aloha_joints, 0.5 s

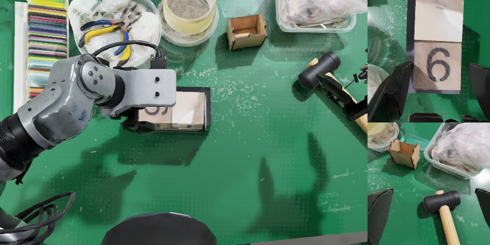R joints -38 -75 -30 -11 38 86 56, 309 -269 152, 72 35 -60, 40 -92 -5, 82. L joints -115 57 -77 -3 -57 52 -61, 274 23 92, -5 -50 -87, -100 7 2, 59. Camera 130 -7 746, 18 -3 -98, -5 -100 2
[-2.010, 0.992, -1.347, -0.059, -0.998, 0.916, -1.066, 0.72, -0.659, -1.302, -0.522, -0.185, 0.655, 1.495, 0.970, 1.00]

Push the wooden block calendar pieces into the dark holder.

[-1.983, 1.023, -1.336, -0.134, -1.036, 0.935, -0.998, 0.72, -0.659, -1.302, -0.522, -0.185, 0.655, 1.495, 0.970, 1.00]
